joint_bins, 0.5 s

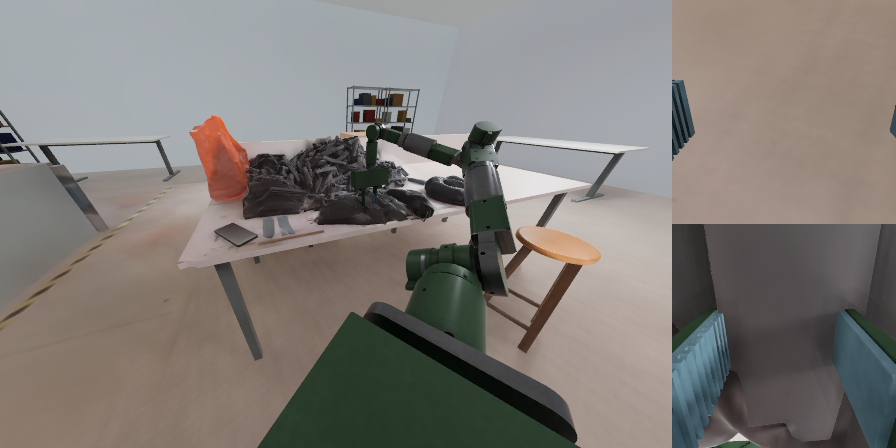R joints 60 23 -53 -68 105 103 26, 433 -763 54, -2 -3 -100, -57 -82 4, 44. L joints -84 -88 101 -98 13 44 -17, 642 403 -418, 75 2 -67, 2 -100 -1, 86. Torso joints 388. Base. Head -55 30. Camera 111 -42 391, 49 -71 -50, -82 -57 0

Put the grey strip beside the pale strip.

127 147 136 140 140 140 133 100 128 128 128 128 128 128 128 255 128 128 128 128 128 128
